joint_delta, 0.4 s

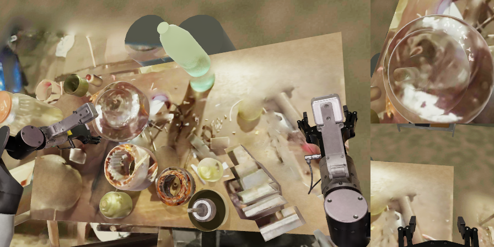R joints -7 19 -1 -124 25 61 -7, 467 -227 119, 80 13 -59, 15 -99 0, 71. L joints -24 65 30 -85 6 32 -58, 469 447 40, 37 -3 -93, -83 -46 -31, 71. Camera 283 -244 837, 21 42 -88, 8 -91 -41

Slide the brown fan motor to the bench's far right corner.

L392425561577574347430500
